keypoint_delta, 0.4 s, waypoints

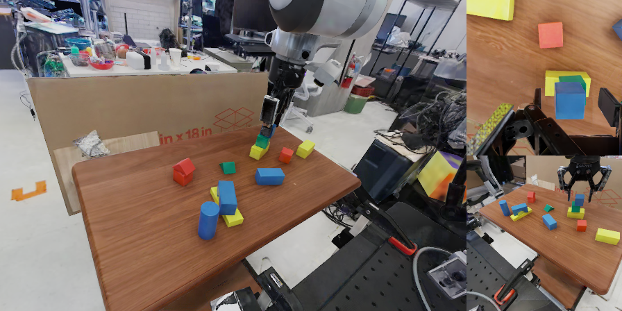R 138 249 505, -1 100 0, -49 0 -87, 62. Camera 333, 10 57 82, 99 -17 0

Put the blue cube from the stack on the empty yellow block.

R499502501498499496502499505
